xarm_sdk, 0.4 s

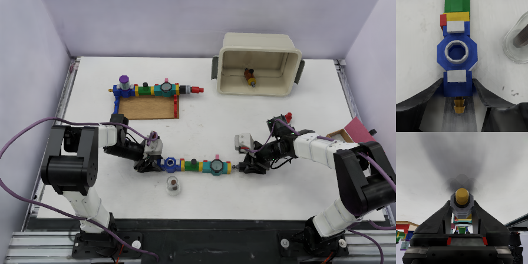R 249 -125 31, 4 72 -70, -100 4 -1, 32. L 260 165 24, -3 -86 -51, -100 3 1, 30. Camera -184 49 954, 52 -1 -85, -1 -100 1
right.set_servo_cartesian([249.1, -125.4, 31.2, -179.0, 45.7, -91.5])
right.set_gripper_position(288)
left.set_servo_cartesian([260.5, 165.0, 24.1, 178.8, -59.3, -90.8])
left.set_gripper_position(271)

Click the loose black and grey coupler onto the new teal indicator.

right.set_servo_cartesian([246.0, -125.5, 26.2, -179.5, 44.8, -92.1])
right.set_gripper_position(0)
left.set_servo_cartesian([260.5, 165.1, 24.0, 178.7, -59.3, -90.8])
left.set_gripper_position(0)
